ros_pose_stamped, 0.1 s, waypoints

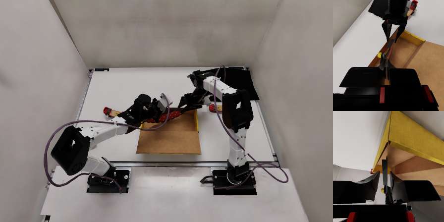R 357 -67 95, -7 38 -92, -94 -33 -7, 28. L 305 35 159, 60 -66 -44, -79 -59 -19, 2. Camera -209 2 946, 54 2 -84, 1 -100 -2
right_pose: {position: {x: 0.3566, y: -0.0666, z: 0.0946}, orientation: {x: -0.805, y: 0.560, z: 0.138, w: 0.139}}
right_gripper: {position: 0.0284}
left_pose: {position: {x: 0.3049, y: 0.0345, z: 0.1593}, orientation: {x: 0.735, y: -0.426, z: 0.503, w: 0.159}}
left_gripper: {position: 0.0023}

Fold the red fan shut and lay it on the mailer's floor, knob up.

right_pose: {position: {x: 0.3578, y: -0.0626, z: 0.0877}, orientation: {x: -0.812, y: 0.551, z: 0.138, w: 0.134}}
right_gripper: {position: 0.0285}
left_pose: {position: {x: 0.3048, y: 0.0343, z: 0.1594}, orientation: {x: 0.737, y: -0.423, z: 0.502, w: 0.160}}
left_gripper: {position: 0.0007}
